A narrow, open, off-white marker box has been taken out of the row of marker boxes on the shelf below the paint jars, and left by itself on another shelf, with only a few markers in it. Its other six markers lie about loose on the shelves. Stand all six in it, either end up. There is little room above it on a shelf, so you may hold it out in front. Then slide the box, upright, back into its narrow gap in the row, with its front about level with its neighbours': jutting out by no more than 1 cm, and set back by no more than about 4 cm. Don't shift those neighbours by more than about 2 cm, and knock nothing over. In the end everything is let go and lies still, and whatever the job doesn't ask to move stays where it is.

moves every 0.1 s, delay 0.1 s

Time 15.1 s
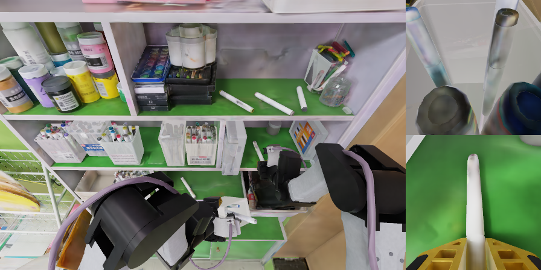C543 R562650370491549587600500510014 L519660321559553561517566427076

R497506497498500500487
R497506497498500500487
R497506497
R498506497
R500494491500500500490
R501483484502500500490
R501472469500499501490
R501460458499497502490
R501456444491493504490
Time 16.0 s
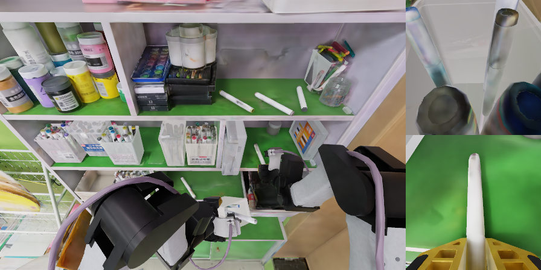C543 R562649363492552585600501509014 L519660321559553561517566427076

R502456434485490506490
R500456428483486507490
R496457428483484508490
R493458422481481509490
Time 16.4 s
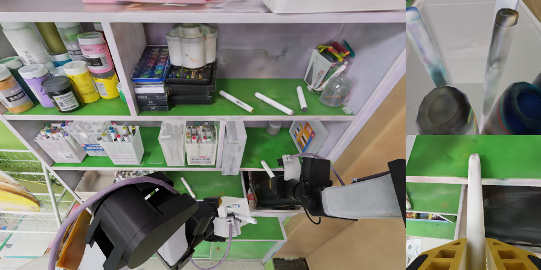C543 R565641338485573566599511511014 L519660321559553561517566427076

R491458416479480510490
R489455427481479511490
R489451446486480510490
R487449467489480509490
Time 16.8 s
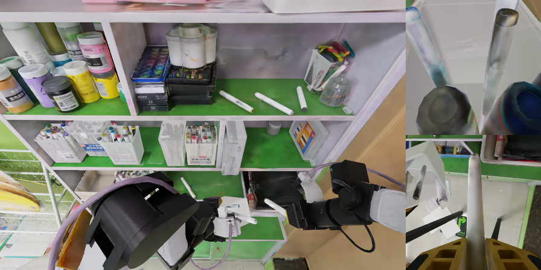C543 R564633305467590527594530514014 L519660321559553561517566427076

R483451475489481509490
R482466491494485507490
R482483502498489506490
R478500509500493505490
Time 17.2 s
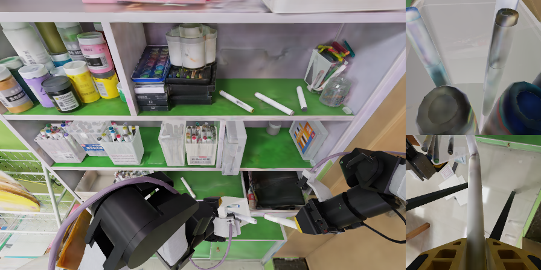C543 R561621295458591504589540520014 L519660321559553561517566427076

R477507513502495505490
R482503511503498505490
R487498506503500505490
R490494503503500505490
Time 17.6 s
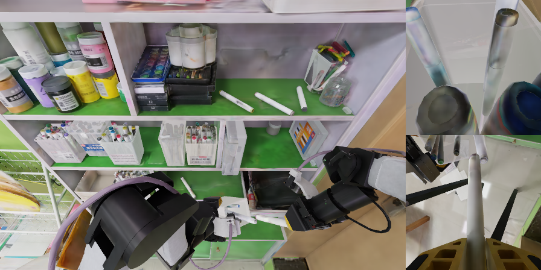C543 R557624298458591500588541524014 L519660321559553561517566427076

R490494502503499505490
R490494502503499504490
R491494502503499504490
R492494501503499504490
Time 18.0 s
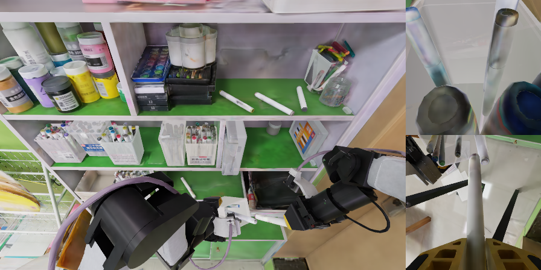C543 R556624298457590500588542523014 L519660321559553561517566427076

R495495501502500503490
R497496500
R499497500
R500498500
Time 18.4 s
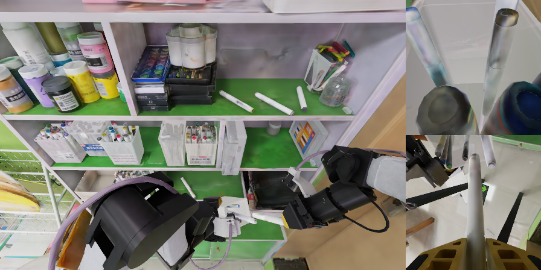C543 R555623298454589501586545524014 L519660321559553561517566427076

hold
hold
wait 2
R499502502500499499490
R498503505499498500490
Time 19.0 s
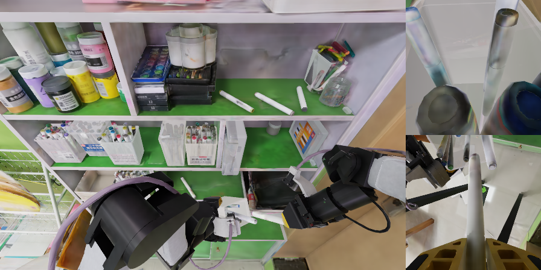C543 R554623299454589502586545524014 L519660321559553561517566427076

R495511511496496500490
R493518518492495501490
R491523525491494501490
R490524528492493500490
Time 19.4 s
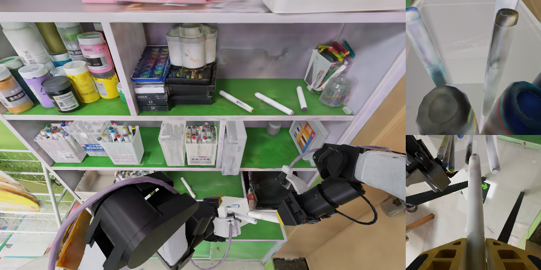C543 R552626302453588496585547526014 L519660321559553561517566427076

R487526532496498500490
R484530536499502500490
R482531530498506500507
R479530523496508501500
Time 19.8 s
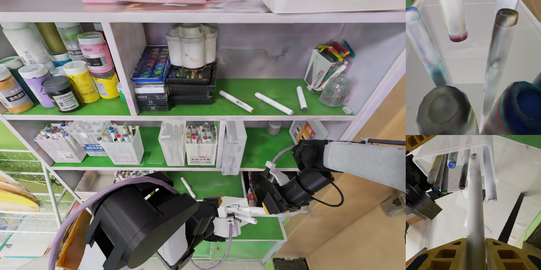C543 R547635312453588493583547529014 L519660321559553561517566427076

R480529513494508501500
R481528507493507501500
R486523499492504501500
R491520493491502500500
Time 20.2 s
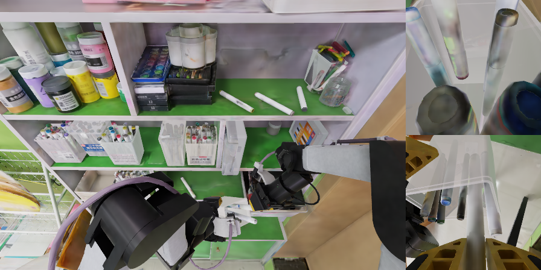C543 R541642316452588493585548524014 L519660321559553561517566427076

R495515494493501500517
R498512496495501500516
R506499494496501500509
R513488491497501500500
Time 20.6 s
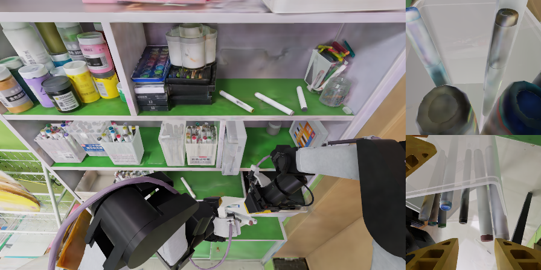C543 R539645315452587491585549522029 L519660321559553561517566427076

R521471494501500500500 L505494499499502500490
R528455503508499500500 L510488497498504500490
R531442525520498500500 L516480496499506500490
R531436544530496500500 L521473496500508498490
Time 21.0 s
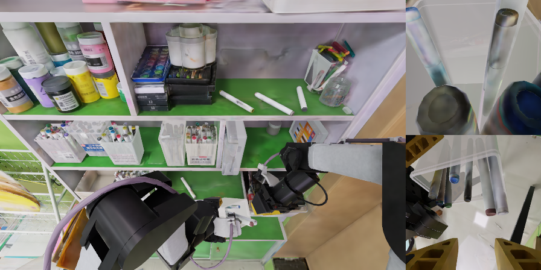C543 R544636312452587490585549521030 L519660320559556559515564425076

R531432553536494500506 L517479498500506498490
R530430552536493501506 L511487500501505498490
R525429552536493501506 L505495501501503499490
R519428552536493501500 L503499500
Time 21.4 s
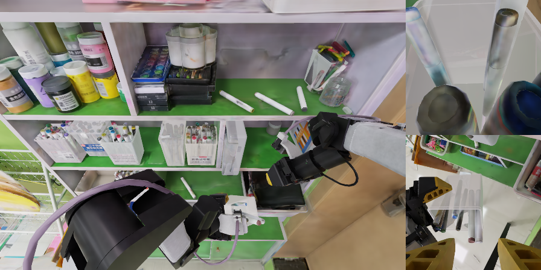C543 R553615328451585520583539539036 L523654319562554556513564424076

R507428550535493501500 L502500500
R498429547534494501500 L502500500
R483432542531495501500
R473434538529495501500
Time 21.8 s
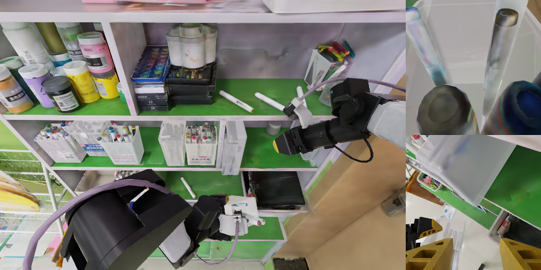C543 R555594345449571548581520556038 L524654319563554555513563424076

R460440536525496502500
R457446537523497502500
R470471532514500502500
R484495529505502501500
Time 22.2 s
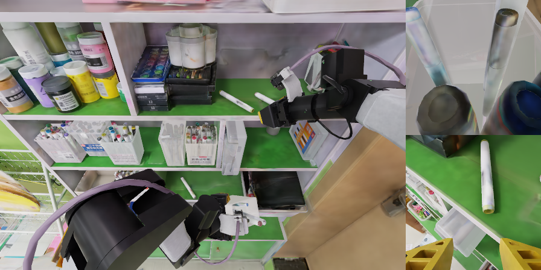C543 R541575358443552564575501566038 L524653319564554555512564424076

R499511522498505500500
R504515517497505499500
R505510512498504499500
R505506510499503499500
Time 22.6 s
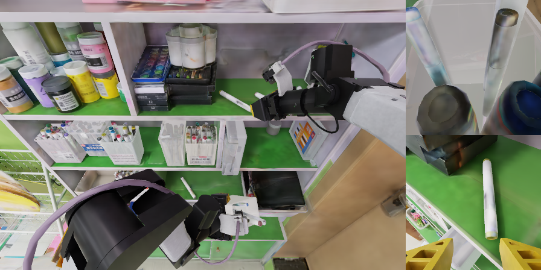C543 R538574362443550565575500566038 L524653319564554555512564424076

R505506509499503499500
R505506510499503499500
R504505509499503499500
R503503506
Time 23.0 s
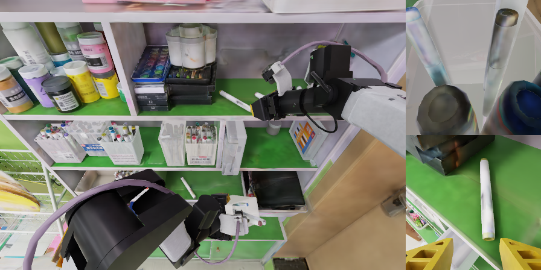C543 R538575363444550566576501565038 L524653319564554555512564424076

R502500503
R501499501
hold
hold
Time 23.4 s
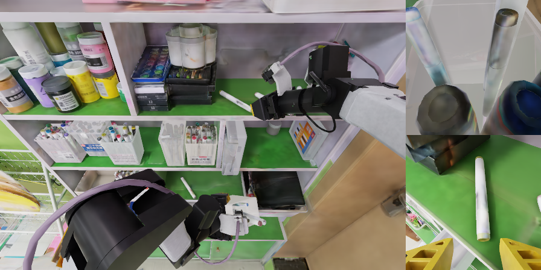C543 R539576364445551566577500563038 L524653319564554555512564424076

hold
R499503503
R497506506
R494513511
R491518514
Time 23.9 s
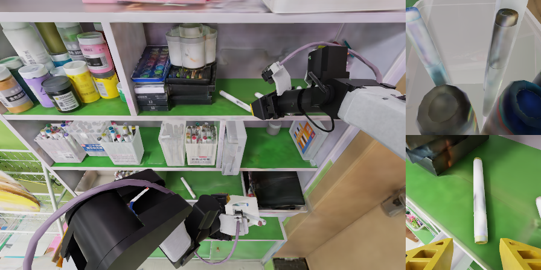C543 R539577365445550567577500563038 L524653319564554555512564424076

R489520515
R489520516
R492516513
R494512510
